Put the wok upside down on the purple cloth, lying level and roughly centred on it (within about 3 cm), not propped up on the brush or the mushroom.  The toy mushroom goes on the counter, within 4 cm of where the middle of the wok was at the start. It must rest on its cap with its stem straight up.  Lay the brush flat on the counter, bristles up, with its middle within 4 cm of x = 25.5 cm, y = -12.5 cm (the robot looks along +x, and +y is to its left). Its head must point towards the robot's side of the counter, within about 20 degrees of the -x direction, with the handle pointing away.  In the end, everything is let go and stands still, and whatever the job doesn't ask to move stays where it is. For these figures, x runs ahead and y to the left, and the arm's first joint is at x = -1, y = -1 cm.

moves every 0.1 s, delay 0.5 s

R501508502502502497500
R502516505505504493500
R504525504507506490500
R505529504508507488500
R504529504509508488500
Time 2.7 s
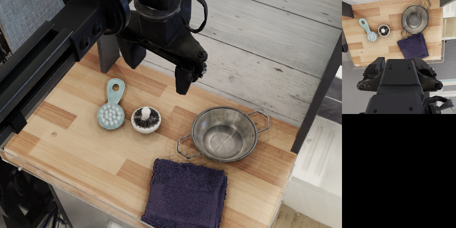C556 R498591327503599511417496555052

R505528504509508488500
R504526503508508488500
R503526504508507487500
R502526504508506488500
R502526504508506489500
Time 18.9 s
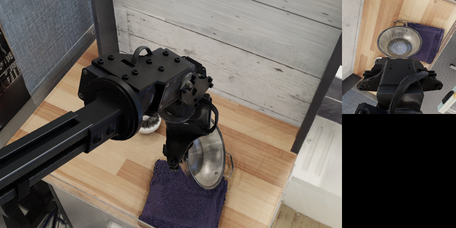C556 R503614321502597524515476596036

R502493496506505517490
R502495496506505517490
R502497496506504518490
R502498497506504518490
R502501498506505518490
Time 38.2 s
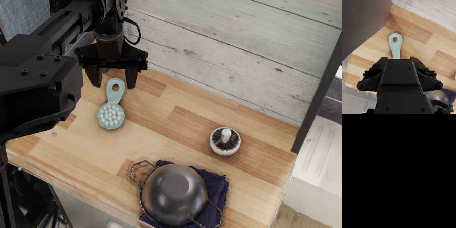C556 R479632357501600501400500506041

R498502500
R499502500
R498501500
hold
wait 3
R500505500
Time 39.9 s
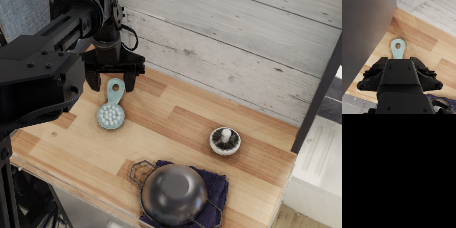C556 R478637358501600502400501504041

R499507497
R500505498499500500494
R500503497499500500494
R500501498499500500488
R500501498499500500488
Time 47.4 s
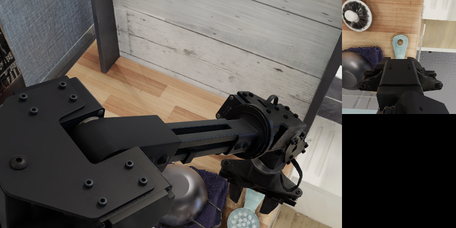C556 R527634312497600498409498541030

R503493499
R501496499
R501496499
R501496499
R501496499
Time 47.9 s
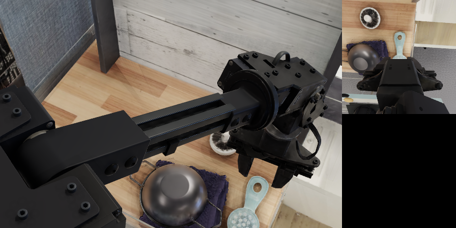C556 R528621313498600499409499541030

R501497500
hold
hold
hold
hold
hold
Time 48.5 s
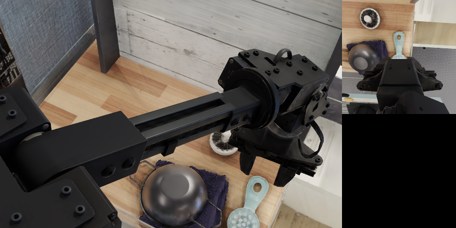C556 R529621313499600500409499541030

hold
hold
hold
hold
hold
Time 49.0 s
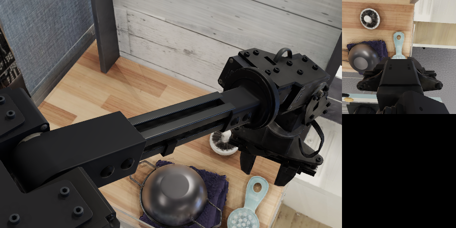C556 R529620313499600500409499541030

hold
hold
hold
hold
hold
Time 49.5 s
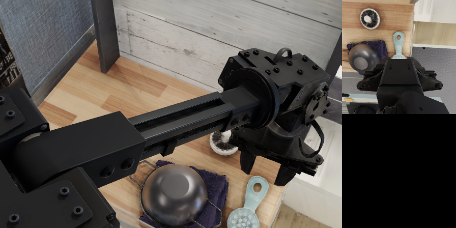C556 R529620313499600500409499541030

done
